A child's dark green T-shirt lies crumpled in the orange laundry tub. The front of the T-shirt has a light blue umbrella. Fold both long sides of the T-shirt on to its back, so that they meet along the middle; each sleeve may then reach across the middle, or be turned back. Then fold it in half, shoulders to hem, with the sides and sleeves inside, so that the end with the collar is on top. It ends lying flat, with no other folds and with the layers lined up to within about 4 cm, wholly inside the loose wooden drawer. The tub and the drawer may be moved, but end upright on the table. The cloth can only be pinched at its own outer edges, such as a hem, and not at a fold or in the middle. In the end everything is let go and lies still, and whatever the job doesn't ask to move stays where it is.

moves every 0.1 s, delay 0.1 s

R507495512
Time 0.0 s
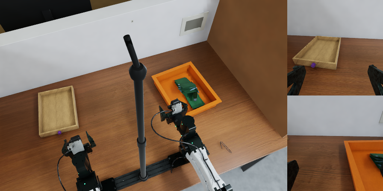C556 R529747400461508592592502539100 L413754357462509592592496539101

R515491525
R517493532498498499500
R511491530497493499500
R507481529500491499500
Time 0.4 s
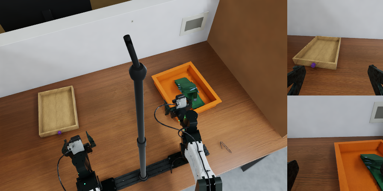C556 R537747409469509595595503531100 L413754357462509592592496539101

R506474529503491500500
R508476530501493499500
R511479533499495499500
R507480523501496498500
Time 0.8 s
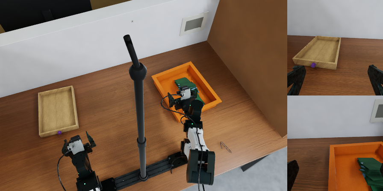C556 R542744419465512593594505534100 L413754357462509592592496539101

R506482520496498497493
R507485519490500496493
R510484521487503494490
R511485520487504493493
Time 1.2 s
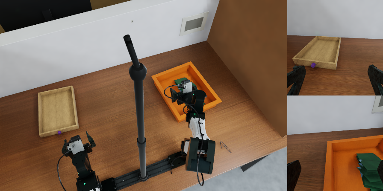C556 R544745425464527589593511534093 L413754357462509592592496539101

R512488520487506492490
R513490521487507492492
R512491521486507492490
R511491521485506492493
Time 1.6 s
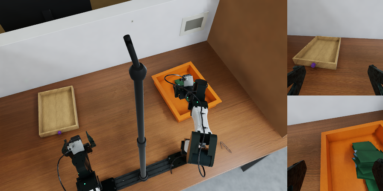C556 R548747429472552581596514525077 L413754357462509592592496539101

R511491521485506492490
R511492521486506492493
R511493521486506492490
R511494521485506492493
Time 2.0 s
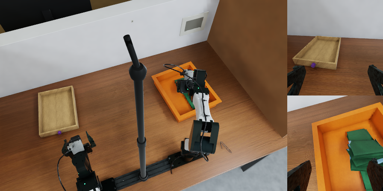C556 R551748432478569569598514517066 L413754357462509592592496539101

R511494522484506492490
R511494523484506492493
R511495523484506492490
R510497522484507493493
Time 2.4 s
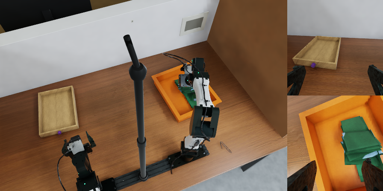C556 R554749436487587547599510508052 L413754357462509592592496539101

R510498522484507493490
R510498522484507493493
R507497519491505495500
R506497518493505495493
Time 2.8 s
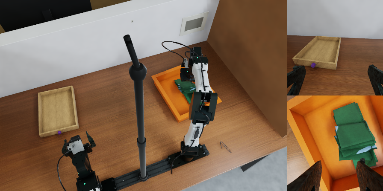C556 R557750439493595529600507502042 L413754357462509592592496539101

R505497514491505496493
R505498516490505496500
R503500514495503496500
R502500514495503496493
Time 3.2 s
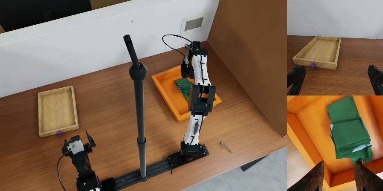C556 R559750441497599517600504497036 L413754357462509592592496539101

R502499512493503496493
R503501515492504496500
R503503514493504496500
R502502512496502497500
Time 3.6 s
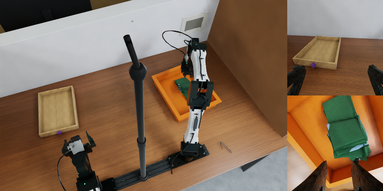C556 R560750443500600507600501494030 L413754357462509592592496539101

R500500510
R499499507
R499499505
R498500505
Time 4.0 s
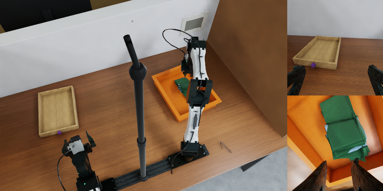C556 R561750445501600504600500492030 L413754357462509592592496539101

R498500505
R498500504
R499501502
hold
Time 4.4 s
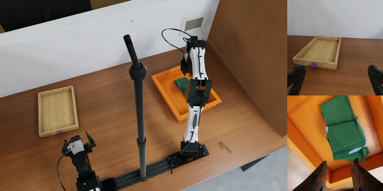C556 R560750446502600505600499493030 L413754357462509592592496539101

hold
hold
R500503503500508499500
R500506505500516498500
R499509506499522498500
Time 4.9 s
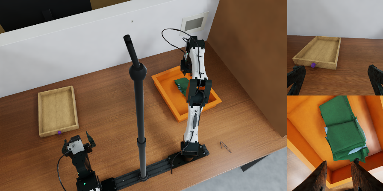C556 R560750446503600504599498489030 L413754357462509592592496539101

R500509505499526497500
R501508506500527497500
R502508506500528497500
R502507506500529497500
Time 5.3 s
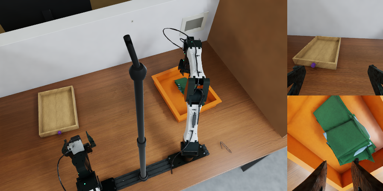C556 R559754448506600502594495466030 L413754357462509592592496539101

R502508506500529497500
R502508506502529497500
R502508506504528497500
R502508505503528497500
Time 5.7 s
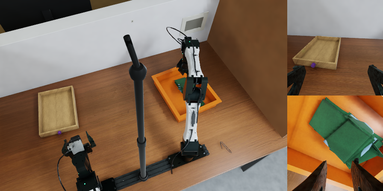C556 R559756450509600500581492442030 L413754357462509592592496539101

R501511504501528497500
R501513504501528497500
R502512507503528498500
R502508506504529498500
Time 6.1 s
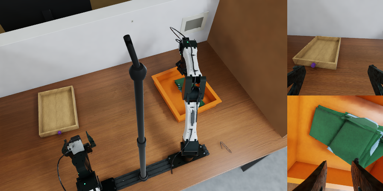C556 R558760452512599498562491422030 L413754357462509592592496539101

R503507507504529498500
R502505506504521498500
R502505505503519498500
R502505505502519498500
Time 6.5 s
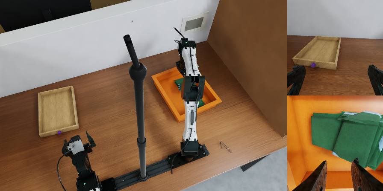C556 R557762453513599498541493409030 L413754357462509592592496539101

R502506505502517499500
R502508504503518499500
R501507504503520499500
R501506502502518499500
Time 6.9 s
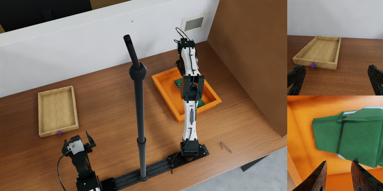C556 R557763455513599499525496403030 L413754357462509592592496539101

R501506502501512499500
R502503501501507499500
R502500501501503499500
R502500501
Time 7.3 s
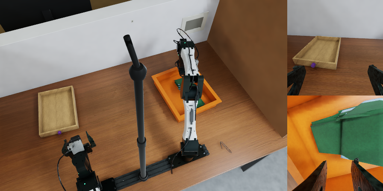C556 R557765456513599498513496401030 L413754357462509592592496539101

R502500500
R502500501
hold
hold
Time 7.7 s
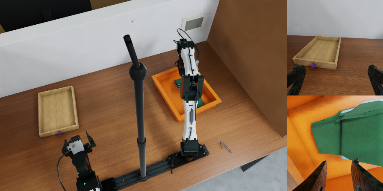C556 R557765456513599498512496401030 L413754357462509592592496539101

hold
hold
R502508499498500498493
R503516498495500497493
R503523497493500496500
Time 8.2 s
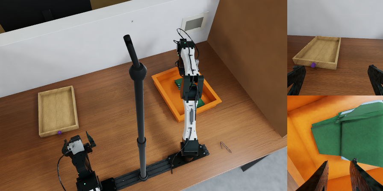C556 R557765456514599498512496401025 L413754357462509592592496539101

R503526497492500496500
R502521498493500497500
R502515498494500497500
R501509498496500498500
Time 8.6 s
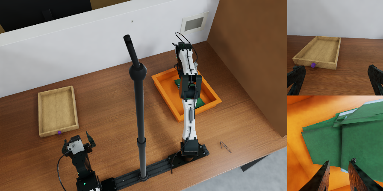C556 R559774456518598489512487401023 L413754357462509592592496539101

R501508498497500498500
R501507497497500498500
R501508497496500498500
R501509497496500498500
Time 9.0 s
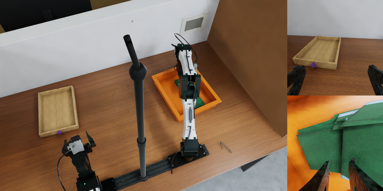C556 R559776455520597487511485402023 L413754357462509592592496539101

R501510497497500498500
R500507497
R500506497
R500506495
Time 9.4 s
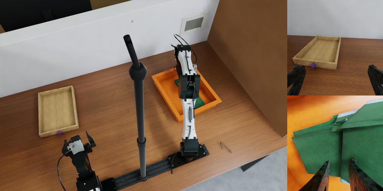C556 R559778455521597486511483402023 L413754357462509592592496539101

R500506495
R499505494
R499505495
R499505495
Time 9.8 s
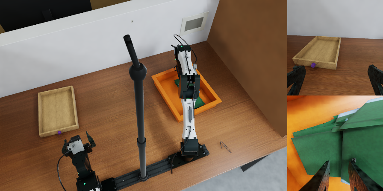C556 R560779455522597485511482402023 L413754357462509592592496539101

R499503496
R500503497498500500477
R500501498499500500477
R500501500500500500490
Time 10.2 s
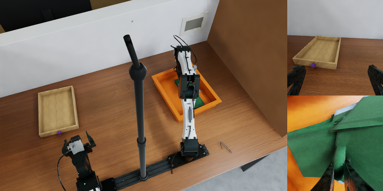C556 R559779454522596484511481402011 L413754357462509592592496539101

R500501500500500500490
R500500499500500500490
hold
hold
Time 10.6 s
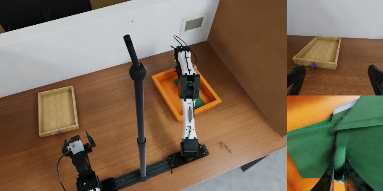C556 R559780454522596483511480403011 L413754357462509592592496539101

R500497501
R500497501
R500497501
R500497501
R500498501
R500497501
R500498501
R500498501
R500498501
R500498501
R500498501
R500474500507499501490
R500451500513498501490
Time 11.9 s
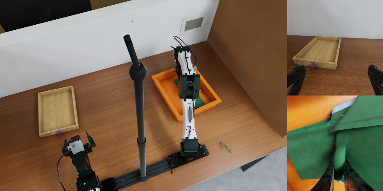C556 R559780454522596483511481402011 L413754357462509592592496539101

R500429498518497501490
R499418499521496501490
R498422497519495501490
R496430495517494500490
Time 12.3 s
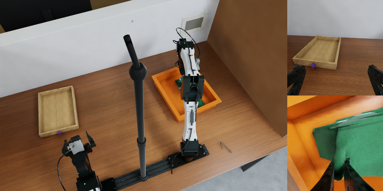C556 R559755455521597507512505401011 L413754357462509592592496539101

R493435493516491500490
R490432492517489499490
R488429492518488499490
R486428492518488499490
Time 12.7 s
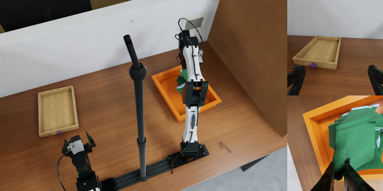C556 R557737453520595524518520404011 L413754357462509592592496539101

R485429494519488499490
R484431492520488500490
R482434492522489501490
R480436494524489502490
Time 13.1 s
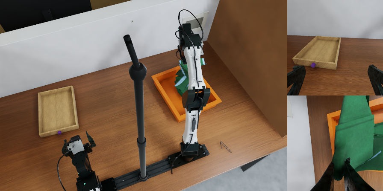C556 R553717451518588544527539412011 L413754357462509592592496539101

R478441494524489503490
R477450492521490503490
R476457493519490503490
R476459495519490502490
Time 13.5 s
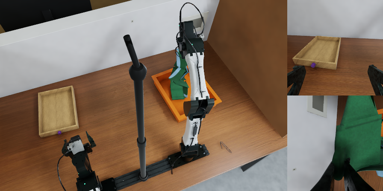C556 R546696451511570570532565431011 L413754357462509592592496539101

R476459495519490502490
R477458494520490502490
R476457492520490501490
R474458492520490501490
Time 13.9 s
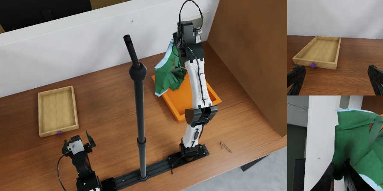C556 R539681451502550587534581452011 L413754357462509592592496539101

R468461491519488501490
R464465491518488501490
R456469490516485502490
R451471489515483503490
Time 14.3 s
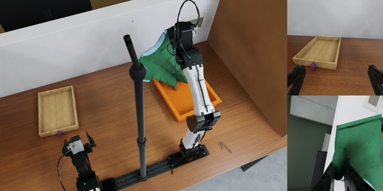C556 R528666450491526596533592478011 L413754357462509592592496539101

R452477489513484503490
R454481489511485503490
R456483490510485502490
R458483490510486502490
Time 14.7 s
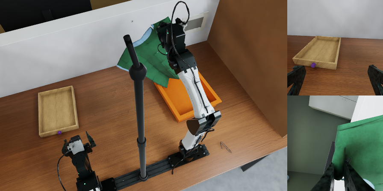C556 R513658447476510597529596498011 L413754357462509592592496539101

R457483490510486502490
R456485491510486501490
R454488493510485501490
R452493496510485500490
